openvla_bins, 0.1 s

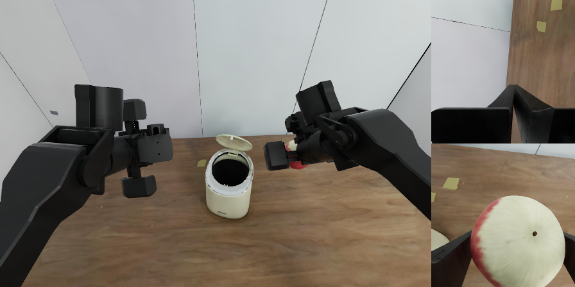R 205 32 533, 3 18 98, 99 -14 0, 70. L -153 3 479, 9 -11 99, 10 99 10, 0. Camera 574, -1 -72 -69

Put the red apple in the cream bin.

114 133 115 128 123 119 191 128 128 128 128 128 128 0
